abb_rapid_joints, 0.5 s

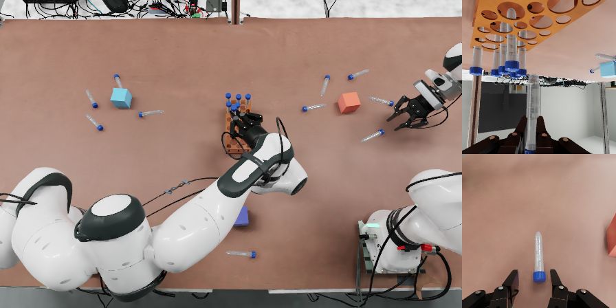R joints -55 29 29 -124 13 112 -146, 394 -607 67, -33 62 -71, 91 41 -6, 42. L joints -118 60 53 -94 28 110 58, 379 14 183, 81 52 -28, -54 84 1, 13. Camera -91 18 1045, 35 1 -94, 0 -100 -1
T_ROB_R: MoveAbsJ [-54.6,28.9,28.9,-123.5,13.0,112.5,-146.4], vmax, fine, tool0;
T_ROB_R: g_MoveTo 42.1;
T_ROB_L: MoveAbsJ [-118.2,60.3,52.9,-93.7,27.7,109.7,58.2], vmax, fine, tool0;
T_ROB_L: g_MoveTo 13.4;

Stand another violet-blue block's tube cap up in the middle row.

T_ROB_R: MoveAbsJ [-56.8,30.2,31.2,-124.3,13.1,114.5,-149.3], vmax, fine, tool0;
T_ROB_R: g_MoveTo 41.7;
T_ROB_L: MoveAbsJ [-116.8,60.3,51.6,-91.7,30.1,110.7,57.7], vmax, fine, tool0;
T_ROB_L: g_MoveTo 0.0;
